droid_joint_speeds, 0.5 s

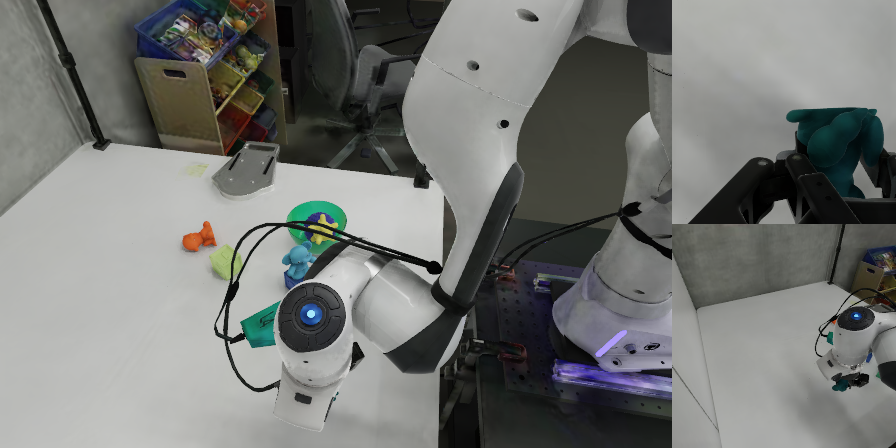R joints 10 30 14 -128 -41 145 -69, 470 182 124, 4 -27 -96, -79 -60 14, 43. Camera 393 504 813, 12 -71 -70, -99 -17 0

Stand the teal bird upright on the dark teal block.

[-0.87, -0.10, 0.46, -0.29, 0.80, 0.17, -1.00, 0.97]
